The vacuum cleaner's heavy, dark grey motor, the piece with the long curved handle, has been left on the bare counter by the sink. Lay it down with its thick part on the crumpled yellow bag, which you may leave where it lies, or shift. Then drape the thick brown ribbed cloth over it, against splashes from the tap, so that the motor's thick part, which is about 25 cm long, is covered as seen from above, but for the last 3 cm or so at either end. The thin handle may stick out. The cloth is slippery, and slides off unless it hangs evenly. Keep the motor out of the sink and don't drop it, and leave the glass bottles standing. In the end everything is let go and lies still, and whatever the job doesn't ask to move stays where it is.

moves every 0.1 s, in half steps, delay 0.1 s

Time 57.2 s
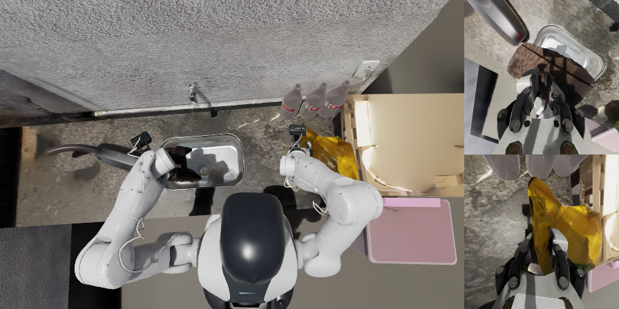C578 R560810319531581551595472486028e567692254 L409775300476594524583507556009e409678216

R468504494500496500490e472496502 L479502487500486502492
R480502497e474496500 L487502489500492500492
R482502497500496500490 L489502489500492502492e528492496
R476502495 L489502487500488502492e538490498
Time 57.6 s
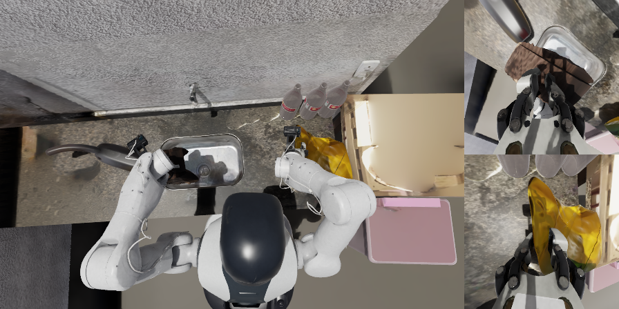C578 R555810318529581551596473489028e563692254 L407776298473594523578507562009e415676215

R468502496500496502490 L483504485500486502492
R468504496 L483504485500486502492
R470504496500496500490 L483504483500486502492e530494498
R470506496 L485504485500486502492e538492500
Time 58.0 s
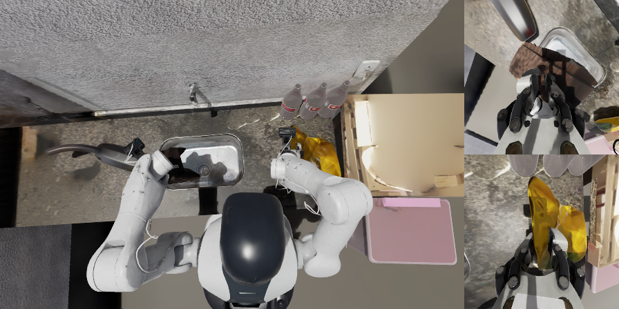C578 R550811318528581552596473491028e561692255 L404776295471593521572507569009e419674215

R480504497e478498499 L487502489500492502492
R480504497500498502490e478498499 L489502489500492502492
R476504497 L489504487500488500492
R472504498500498502490 L485504485500486502492e530496502
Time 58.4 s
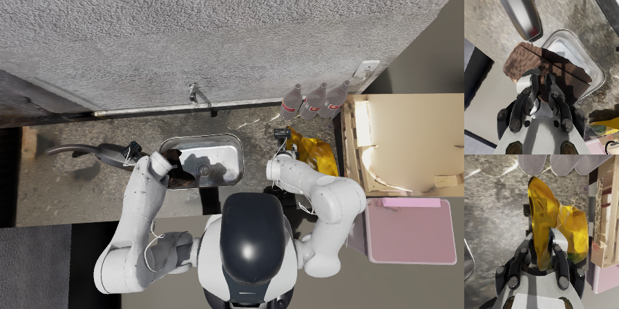C578 R545812317526581552596474492028e557692256 L402776293468593520567507574009e424674215

R468506498 L485504485500486502492e538496502
R470506498500496500490 L483504483500486502492
R468508496 L483504483500486502492
R480504497 L489504489500492502492
